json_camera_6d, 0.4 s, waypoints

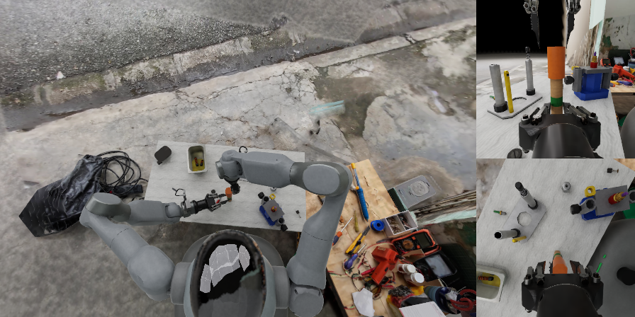R -27 139 1168, -1 40 92, 38 85 -36, 54. L -49 203 1279, 92 -21 34, 34 86 -38, 25. Camera 1553, 1 -39 -92
{"right": {"position": [-0.027, 0.139, 1.168], "rotation": [0.923, -0.347, 0.165, 0.385, 0.848, -0.364], "gripper": 0.054}, "left": {"position": [-0.049, 0.203, 1.279], "rotation": [0.211, -0.460, -0.862, 0.339, 0.862, -0.377], "gripper": 0.025}}

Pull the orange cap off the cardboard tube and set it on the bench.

{"right": {"position": [-0.041, 0.144, 1.161], "rotation": [0.929, -0.334, 0.159, 0.370, 0.854, -0.367], "gripper": 0.054}, "left": {"position": [-0.052, 0.204, 1.286], "rotation": [0.210, -0.461, -0.862, 0.345, 0.860, -0.375], "gripper": 0.000}}
